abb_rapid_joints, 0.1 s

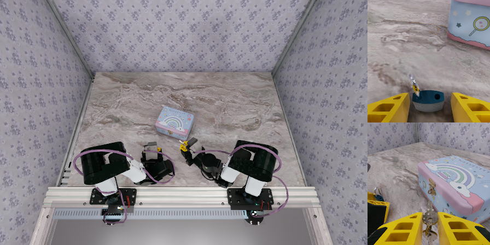R joints 65 100 12 80 23 3, 211 -10 96, 74 66 -14, 67 -75 1, 14. L joints -68 96 17 18 -62 -57, 220 148 13, 90 12 -42, 12 -99 -2, 39. Camera -164 -8 945, 50 0 -86, 0 -100 0
T_ROB_R: MoveAbsJ [64.7,99.9,11.7,79.6,22.9,2.7], vmax, fine, tool0;
T_ROB_R: g_MoveTo 13.5;
T_ROB_L: MoveAbsJ [-68.0,96.4,17.3,18.3,-61.9,-57.4], vmax, fine, tool0;
T_ROB_L: g_MoveTo 39.3;

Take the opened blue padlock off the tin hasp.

T_ROB_R: g_MoveTo 7.5;
T_ROB_L: MoveAbsJ [-68.0,96.4,17.3,18.3,-61.8,-57.4], vmax, fine, tool0;
T_ROB_L: g_MoveTo 38.4;
